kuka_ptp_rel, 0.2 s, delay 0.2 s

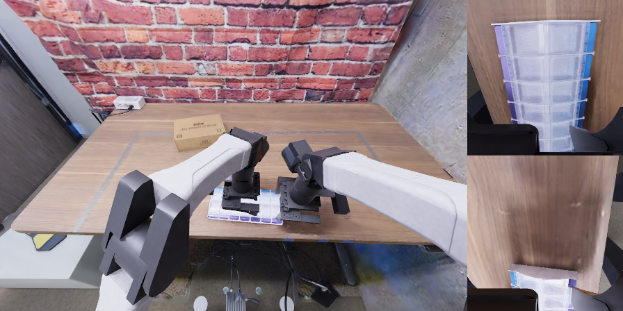R joints 17 111 79 -49 4 112, 382 -100 39, 18 -2 -98, -98 8 -18, 74. L joints -31 137 120 -73 0 -116, 394 -34 32, 0 0 -100, 100 -8 0, 74. Camera 109 21 544, 69 2 -73, 2 -100 -2

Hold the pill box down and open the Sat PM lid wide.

R: PTP_REL {A1 -0.17, A2 0.70, A3 0.55, A4 -0.31, A5 -0.04, A6 -0.32}
R: GRIP(74.0)
